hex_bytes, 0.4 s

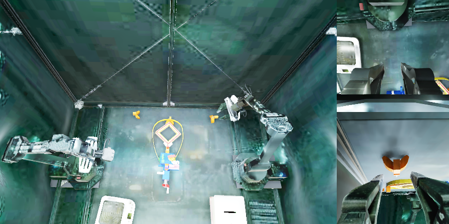R 344 1168 566, -60 79 -9, 15 1 -99, 36. L -314 953 230, 9 100 1, 8 -2 100, 26. Camera 1231, 2 90 44, 100 -2 0

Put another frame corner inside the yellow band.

8348088988098068055DA8008008008008008007FD
